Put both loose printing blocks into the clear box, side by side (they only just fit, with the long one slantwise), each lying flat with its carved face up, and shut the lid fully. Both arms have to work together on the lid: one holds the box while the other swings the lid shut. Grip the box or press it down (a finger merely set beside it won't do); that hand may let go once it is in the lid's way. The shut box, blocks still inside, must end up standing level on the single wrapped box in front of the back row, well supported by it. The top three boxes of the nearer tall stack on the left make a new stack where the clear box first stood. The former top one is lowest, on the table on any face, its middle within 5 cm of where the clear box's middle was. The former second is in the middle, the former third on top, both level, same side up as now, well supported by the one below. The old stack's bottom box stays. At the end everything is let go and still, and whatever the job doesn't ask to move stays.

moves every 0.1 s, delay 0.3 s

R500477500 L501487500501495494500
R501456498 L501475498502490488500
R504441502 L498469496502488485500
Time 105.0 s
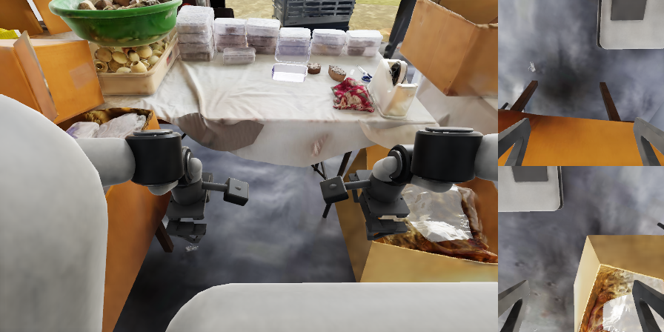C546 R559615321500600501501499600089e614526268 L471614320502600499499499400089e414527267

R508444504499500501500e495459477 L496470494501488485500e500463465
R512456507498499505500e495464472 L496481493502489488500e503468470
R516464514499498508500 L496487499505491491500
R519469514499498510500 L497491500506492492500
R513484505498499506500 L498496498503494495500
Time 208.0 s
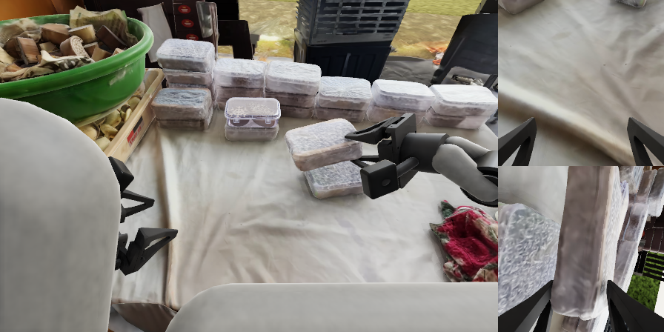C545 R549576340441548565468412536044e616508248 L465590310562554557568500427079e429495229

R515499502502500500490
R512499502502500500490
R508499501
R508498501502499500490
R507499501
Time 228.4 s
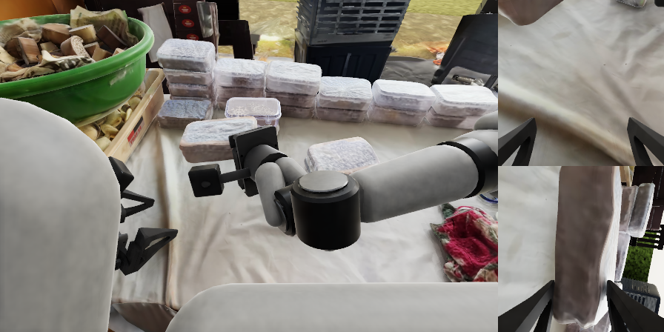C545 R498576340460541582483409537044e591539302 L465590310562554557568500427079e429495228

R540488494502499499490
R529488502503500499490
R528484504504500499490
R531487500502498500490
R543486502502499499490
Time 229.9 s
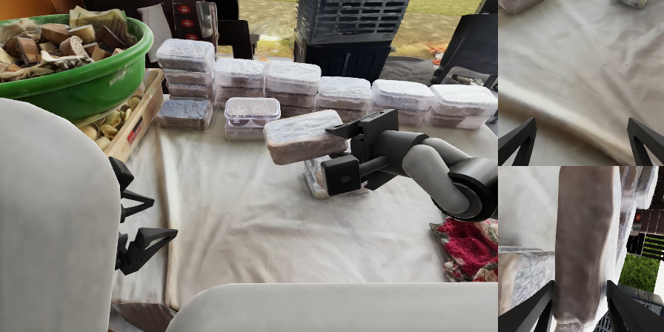C545 R536569336451545574476411539044e614505249 L465590310562554557568500427079e429495229

R514495503
R513498503502500499490
R515499503
R514499503501500499490
R510498502
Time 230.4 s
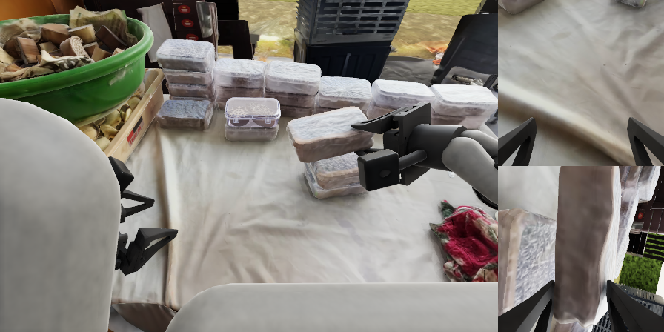C545 R547568337449547572474412539043e614504238 L465590310562554557568500427079e429495229

R510497503
R509497503
R508497502
R508497502501500500490
R508498502
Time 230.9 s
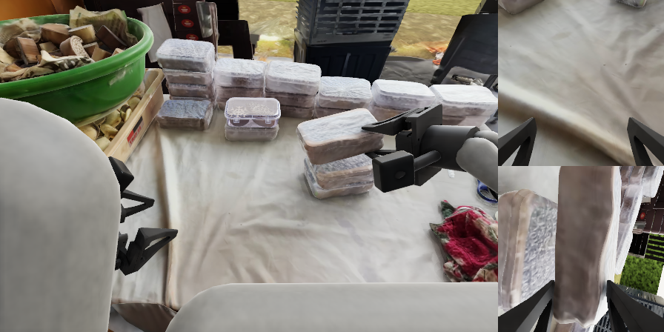C545 R552569337449548572473412539043e614505236 L465590310562554557568500427079e429495229

R507497503
R504497502
R502497502
R503497502
R503497502
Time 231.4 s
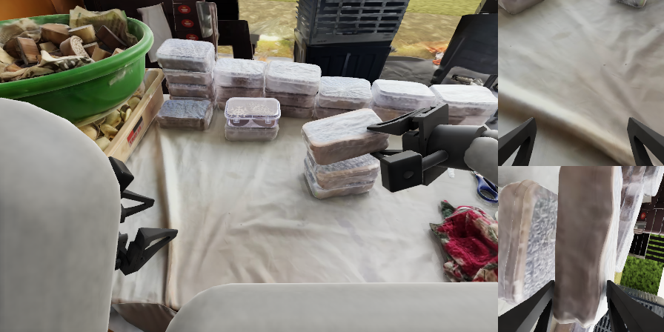C545 R554569337449548571473412539043e613505235 L465590310562554557568500427079e429495229

R503497502
R502498502
R501499501
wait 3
R500502500501500500490
R501504501502500501490
R500505501503500502490
R501507501503500502490
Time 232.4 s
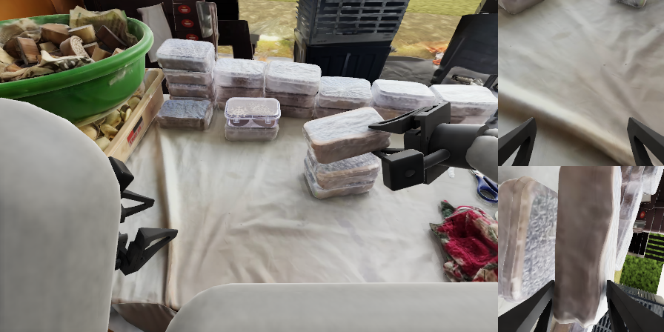C545 R555569338449548572473412539043e613505235 L465590310562554557568500427079e429495229

R499508500
R499507500
R499507500
R499507500501500501490
R500507500
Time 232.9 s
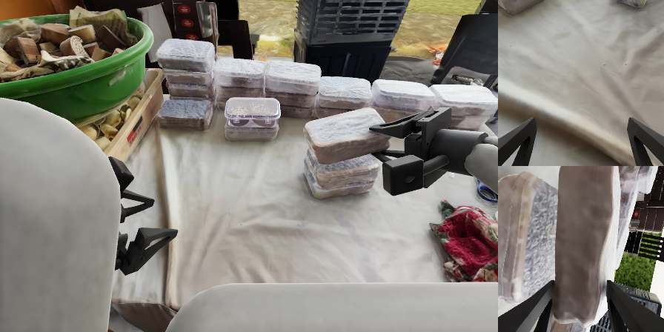C545 R555570338448544573474410535043e614505237 L465590310562554557568500427079e429495229

R500507500
R499507500
R499507500
R498506500
R499506500
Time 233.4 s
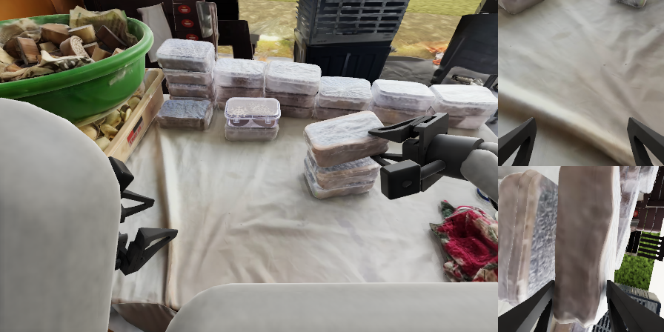C545 R555572338448543574475410535043e614505239 L465590310562554557568500427079e429495229

R499507500
R499508500
R499507500
R499506499
R500505498
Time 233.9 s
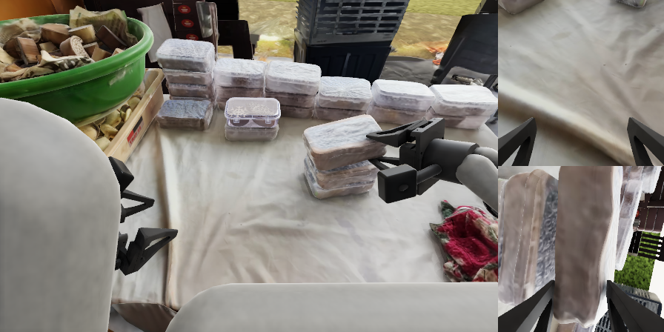C545 R555574338448543574475410535043e614505241 L465590310562554557568500427079e429495229

R500505498
R500505498
R500505498
R500505499
R500504499
R499503499
R500503499
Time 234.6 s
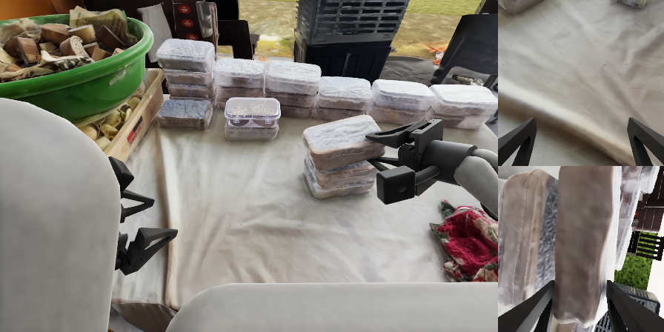C545 R555574338448542574476409534043e615506242 L465590310562554557568500427079e429495229

R500503499
R500503499
R500503499500500500515
R500503499500500500515
R500502499499500500514
R500494503
R500494503
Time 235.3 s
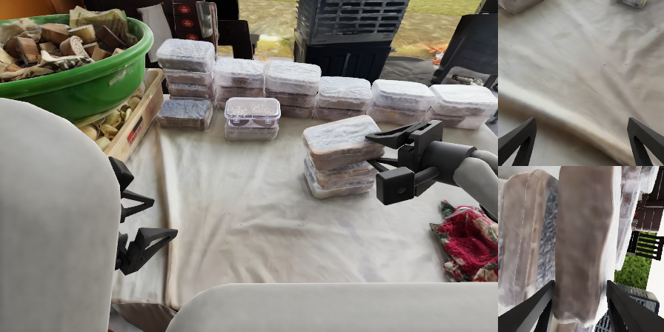C545 R555576338448542574476409534048e615506242 L465590310562554557568500427079e429495229

R499496502
R499496502
R504497495
R508499489
R512499484
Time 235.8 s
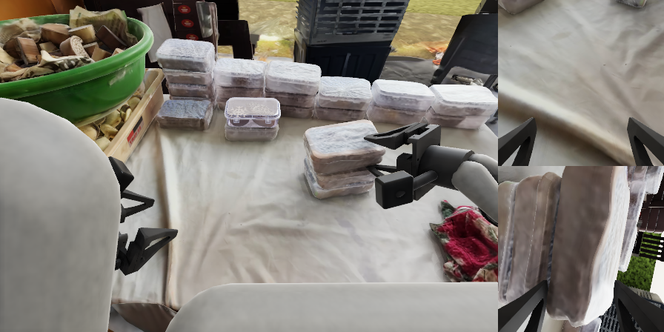C545 R555576338448543574475410535056e615506241 L465590310562554557568500427079e429495229

R511498482
R514489477
R518482473
R517463477501501500528
R515451482501501500528
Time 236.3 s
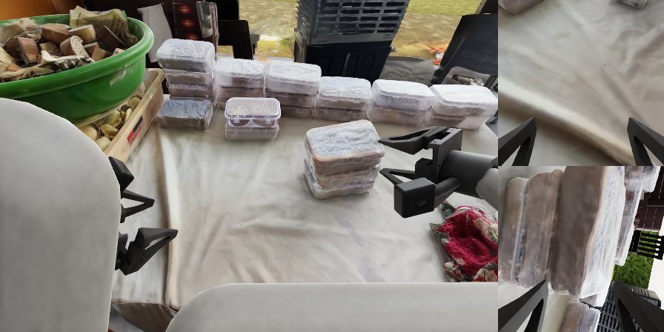C545 R559575333448542574476409534056e614506234 L465590310562554557568500427079e429495229

R508464492502501500517
R505490497
R499505498
R499504498
R499504498
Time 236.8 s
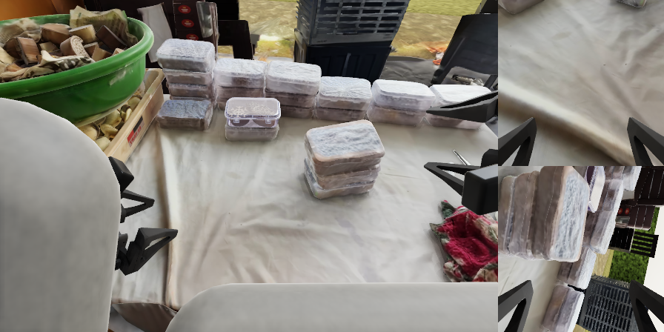C545 R566558324448541575475409532083e605509208 L465590310562554557568500427079e429495229

R499503499
R500502500
R500502500
hold
hold
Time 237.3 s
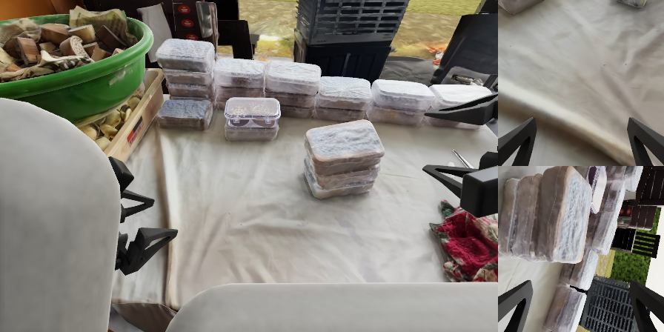C545 R566558323448542574475409533083e605510208 L465590310562554557568500427079e429495229

hold
hold
hold
hold
hold
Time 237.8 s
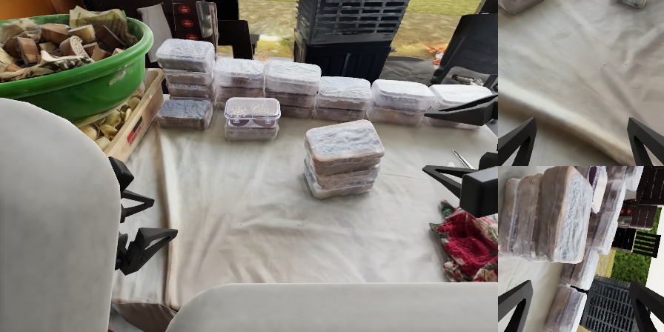C545 R566559323448542574475409534083e605510208 L465590310562554557568500427079e429495229

hold
hold
hold
hold
hold
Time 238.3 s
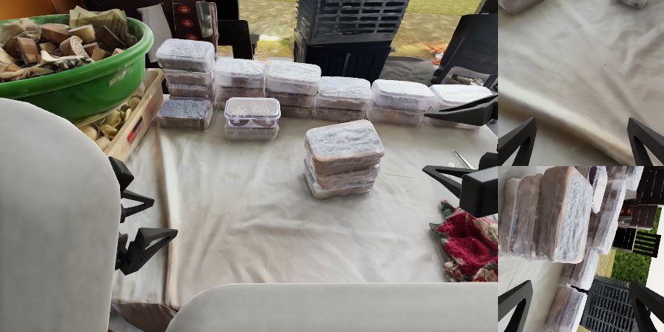C545 R566559323448542574475409534083e605510208 L465590310562554557568500427079e429495229

done
